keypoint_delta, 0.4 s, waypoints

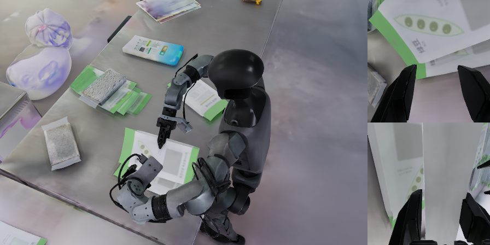R -75 815 495, -23 66 -72, -23 -75 -62, 33. L -134 792 379, 2 70 71, 71 49 -51, 45. Camera 950, 0 81 59, 100 0 0

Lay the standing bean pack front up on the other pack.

R493519487480458466496505510 L500500500503503498497498503
